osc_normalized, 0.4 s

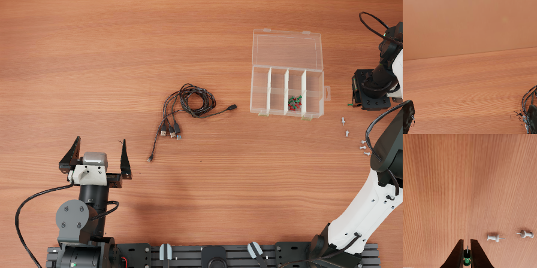R 380 -386 50, -3 1 -100, -100 -2 3, 7. L 244 240 173, 100 -3 -9, -4 -99 -13, 93. Camera 43 19 881, 30 1 -96, -1 -100 -1

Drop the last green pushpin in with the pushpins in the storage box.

[0.005, -0.001, 0.000, 0.000, 0.000, 0.000, 1.00, 0.000, 0.000, 0.000, 0.000, 0.000, 0.000, -1.00]
